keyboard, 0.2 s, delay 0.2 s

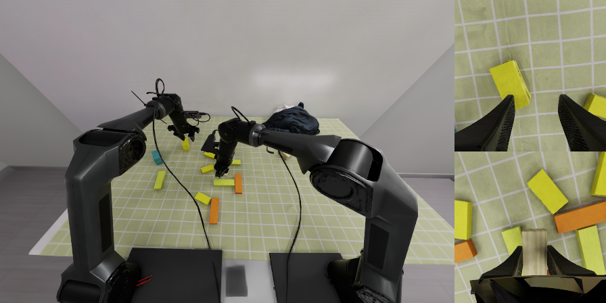R -21 445 309, -17 99 4, 29 1 96, 29. L -194 426 490, 4 98 21, 99 -1 -13, 44. Camera 504, 1 73 68, 100 -1 0

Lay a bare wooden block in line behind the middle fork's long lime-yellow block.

R> a9 f2 s5 q2 x29 L> a4 w2 q3
